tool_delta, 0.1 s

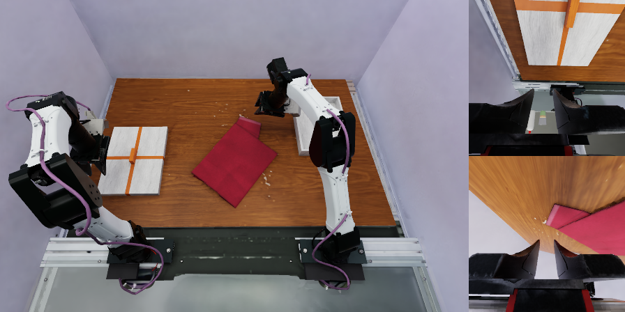R 107 747 634, -18 94 29, -11 27 -96, 31. L -420 697 338, 1 100 -2, 100 -1 2, 41. Camera 844, 1 87 49, 100 -2 0

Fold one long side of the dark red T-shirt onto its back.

R511505519490504509499 L500500500500500500499
